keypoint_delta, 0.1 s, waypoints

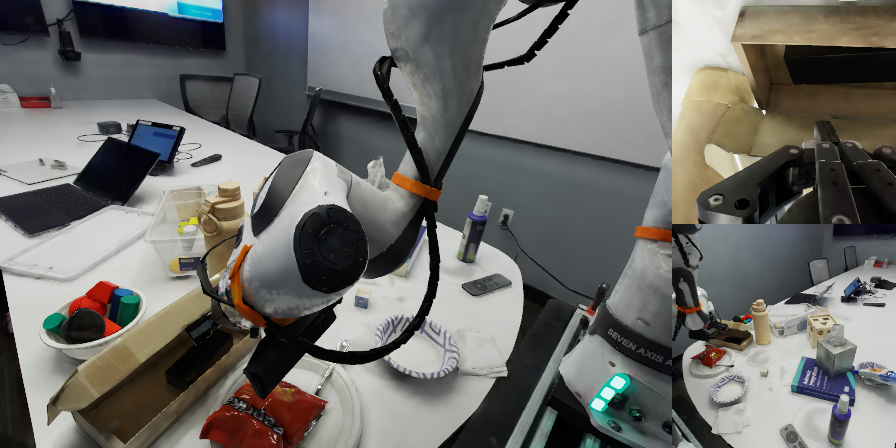R -163 376 399, -50 71 50, -59 14 -79, 0. Camera 489, 3 45 89, 100 -7 0

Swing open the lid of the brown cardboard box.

R467465520500505494501505494
